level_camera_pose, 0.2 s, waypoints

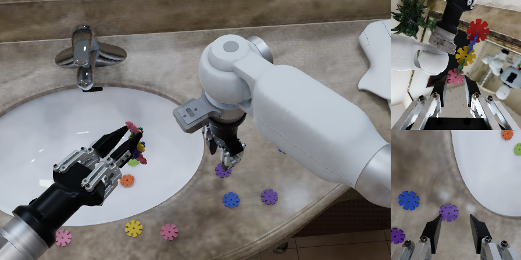R 46 935 507, -2 100 3, -52 -4 85, 43. L -96 687 414, 64 0 77, -71 39 59, 31. Camera 963, 0 85 52, 100 0 0
R512734377498600503448496585043 L476672353564500577429539559031

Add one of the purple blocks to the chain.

R514736375500600501447499585044 L476672353564499577429539559018
